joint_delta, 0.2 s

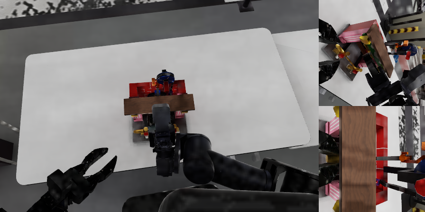R joints -14 -15 58 -108 -59 23 -79, 397 8 140, 72 -8 -69, -11 -99 0, 14. L joints 66 70 12 -128 35 -10 -8, 275 193 211, 57 -68 -46, -77 -63 -1, 32. Camera 141 58 925, 35 -7 -93, -19 -98 0

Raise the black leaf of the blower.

R499500499495498503496486 L500500500500500500500501
